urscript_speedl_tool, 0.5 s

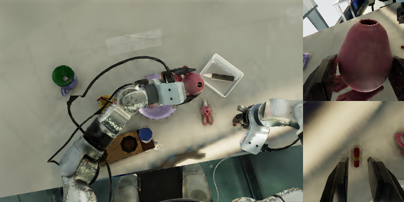R 248 789 114, -23 97 0, -92 -22 33, 23. L 105 676 194, 91 26 32, 21 39 -90, 54. Camera 822, 0 98 22, 100 0 0

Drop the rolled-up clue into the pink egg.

speedl(in_tool([0.000, 0.000, 0.029, 0.00, 0.00, 0.00]), a=5) # right
rq_move(186) # right
speedl(in_tool([0.000, 0.001, -0.001, -0.01, 0.00, 0.00]), a=5) # left
rq_move(214) # left
